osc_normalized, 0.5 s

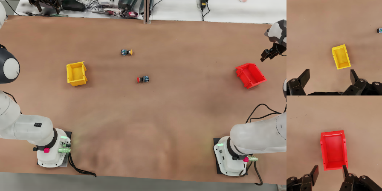R 494 -716 243, 0 1 -100, 34 -94 -1, 54. L 581 498 451, -7 5 -100, -4 -100 -5, 87. Camera -186 -16 1200, 39 2 -92, 4 -100 0

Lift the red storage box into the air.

[-0.143, -0.380, -0.570, -0.018, 0.014, 0.138, -0.07, 0.000, 0.000, 0.000, 0.000, 0.000, 0.000, -1.00]
